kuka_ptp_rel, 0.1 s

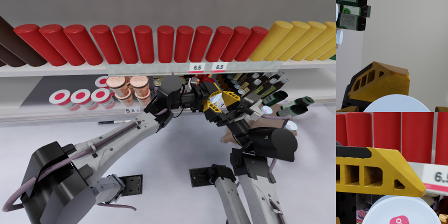R joints -17 35 24 26 -43 9, 268 -194 303, 88 44 19, 45 -89 1, 74. L joints -44 98 69 33 44 -102, 279 -193 302, 5 -100 5, 15 6 99, 46. Camera 77 11 572, 48 -8 -87, -9 -100 4

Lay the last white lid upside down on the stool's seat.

R: PTP_REL {A1 -0.10, A2 -0.36, A3 -0.06, A4 -0.27, A5 0.03, A6 0.03}
R: GRIP(33.7)
L: PTP_REL {A1 0.22, A2 0.06, A3 0.10, A4 0.22, A5 0.36, A6 -0.04}
L: GRIP(33.5)
